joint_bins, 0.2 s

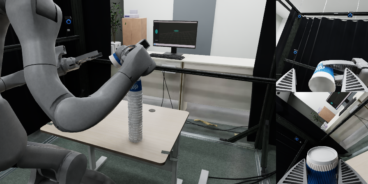R joints -92 -18 40 -130 101 -65 -6, 486 -211 460, 79 58 -17, 23 -55 -80, 66. L joints 89 7 9 -114 -27 6 -50, 445 -89 465, 48 -83 29, -87 -41 28, 99. Camera -447 -720 682, 84 39 -36, 42 -91 -1

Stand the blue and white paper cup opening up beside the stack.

126 125 126 129 137 132 121 137 124 127 130 134 129 124 125 209
